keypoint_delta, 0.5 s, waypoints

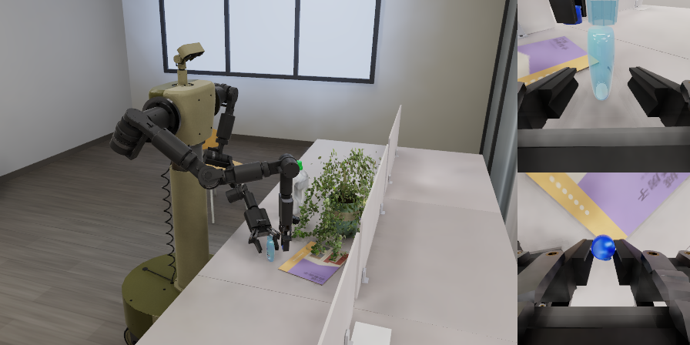R 101 864 1553, 0 100 1, 13 1 -99, 23. L 39 916 1616, 28 39 -88, -95 0 -31, 59. Camera 958, 0 34 94, 100 0 0

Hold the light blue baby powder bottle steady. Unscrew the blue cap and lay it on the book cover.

R519572486508499475497499521 L486482544496502499504501502
